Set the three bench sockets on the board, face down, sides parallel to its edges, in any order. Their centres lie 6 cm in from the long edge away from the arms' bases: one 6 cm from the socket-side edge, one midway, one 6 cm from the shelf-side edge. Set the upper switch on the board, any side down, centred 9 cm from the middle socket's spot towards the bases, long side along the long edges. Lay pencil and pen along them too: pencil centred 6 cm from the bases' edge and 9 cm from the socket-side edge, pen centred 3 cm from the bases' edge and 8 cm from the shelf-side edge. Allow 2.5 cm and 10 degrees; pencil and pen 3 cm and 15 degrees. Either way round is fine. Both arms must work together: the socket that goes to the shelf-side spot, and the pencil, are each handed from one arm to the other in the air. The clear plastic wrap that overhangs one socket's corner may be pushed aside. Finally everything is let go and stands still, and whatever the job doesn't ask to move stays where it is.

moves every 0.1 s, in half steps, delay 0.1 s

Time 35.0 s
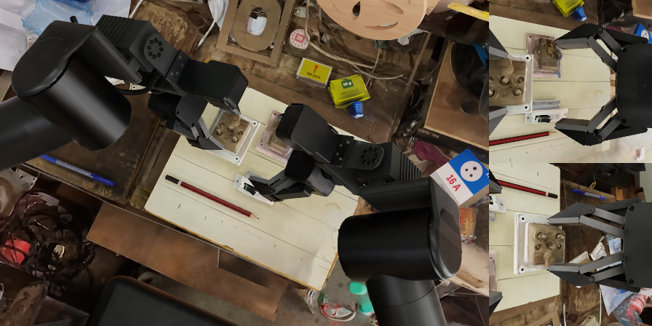C578 R505705301434568531543500590093e554679202 L492702308549584476457500410049e396672279

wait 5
R477500511
R454500520498498501500
R446500521
R454500520
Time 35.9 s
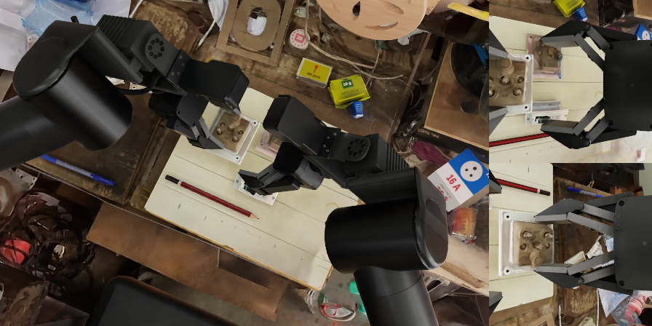C578 R500705304434568531543501590093e552679205 L492703308549584477457500410049e396672279

R474500510500500500465
R490498502501500502465
R500500500500500500474
R499500498500500500487
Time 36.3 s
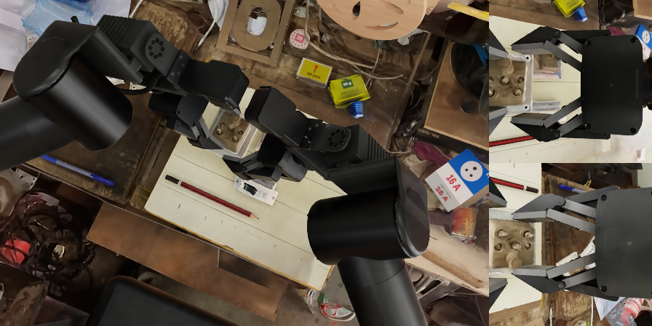C578 R496705306434568531543501590071e549679208 L492703308549584477457500410049e396672279

R500500500500500500487
R500500500500500500487
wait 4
L500500500500500500519
L500500500500500500519
L500500500500502500515
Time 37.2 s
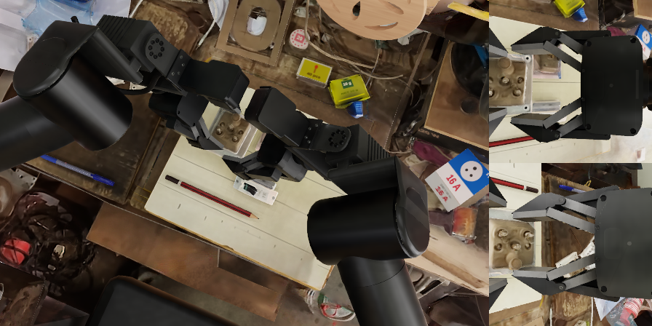C578 R496705306434568531543501590071e549679208 L492703308549584477458500409058e396672279

hold
hold
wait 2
L487478505
L475456512
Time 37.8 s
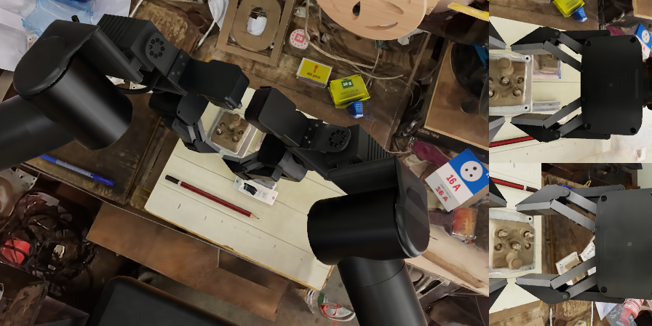C578 R496705306434568531543501590071e550679208 L492702308549584476457499410067e395671280

R529498493 L451454539501492497500
R559496487 L432464557500484496500
R595496484 L421508568500476496500
R608500481 L425546571500474496500e443506471
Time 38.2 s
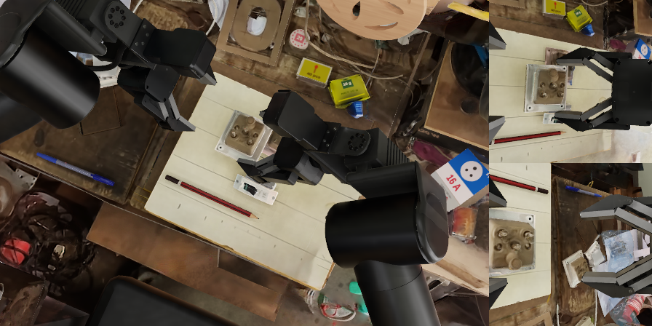C578 R503705304433568530542501591071e553678205 L482695316552583480463500407067e389669280

R619510481501504497490 L422568570497472497500e452512465
R619518479 L419568573497470497500
R608532479 L422566570496470495500
R600542480498504501490 L420568570496470495500
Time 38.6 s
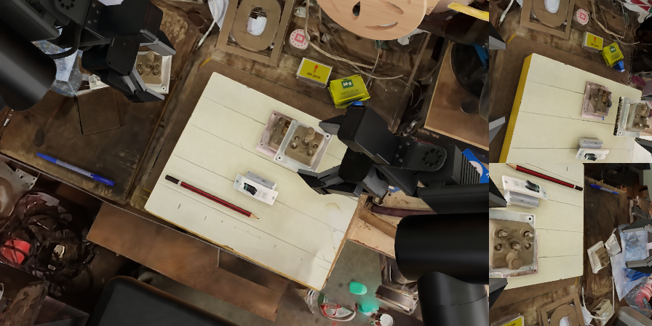C578 R526706300434568532543499590071e561675198 L468706331558581490481501402067e380671275

R561554486 L430560562497474497500
R529562493 L439552552497478497500
R505552496 L466528529499488498500
R499538498 L487512510
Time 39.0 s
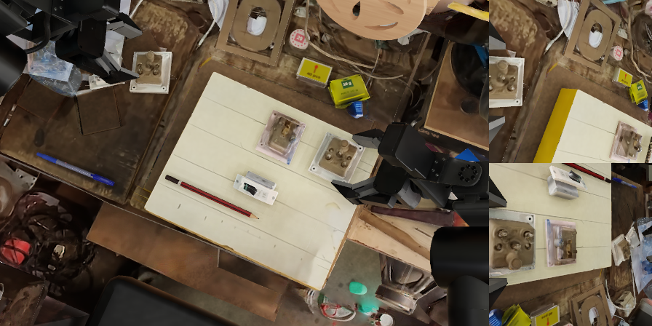C578 R537717298435568532544500590071e563674195 L455716342561579498498500400067e377672271

R498518501500500500518
R497506499500500500518
R497500499500500500515
hold
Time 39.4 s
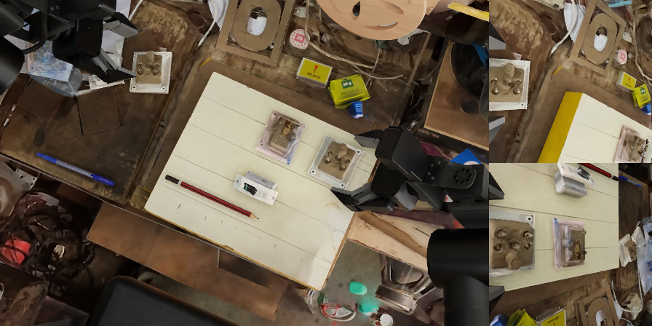C578 R537720298435568532544500590086e562675195 L454717343561579499498500400067e377673271

hold
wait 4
R522478489 L506518498
R543454479 L513536495500504500500
R575426466 L517548493
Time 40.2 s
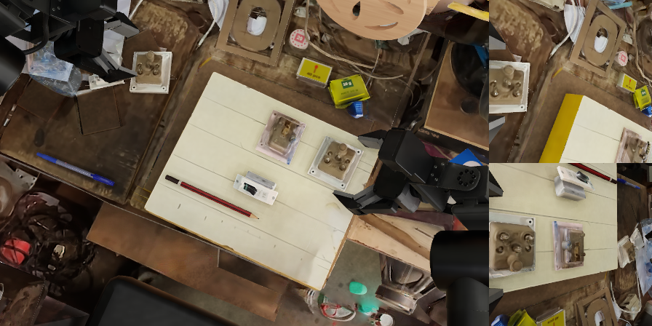C578 R539717296434568532544500590088e563674194 L455719343562579499498500400067e378673270

R589410458 L517550495
R585420464 L514538499
R566436472 L512528497
R535464484 L506512500500500500471
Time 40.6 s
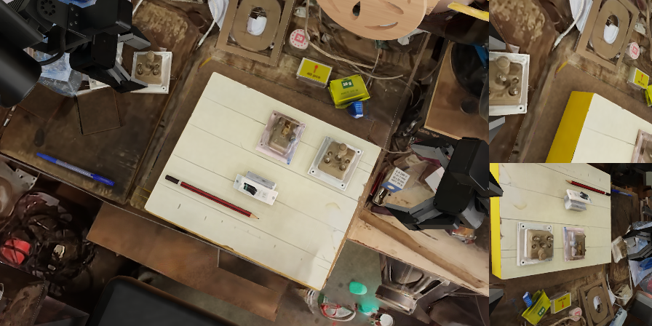C578 R554702289434568532544501590088e570667188 L458728342562579498497500400067e381675270

R514486497 L504502500500500500471
L501498502500500500480
L503498501500500500487
L503498501500500500487
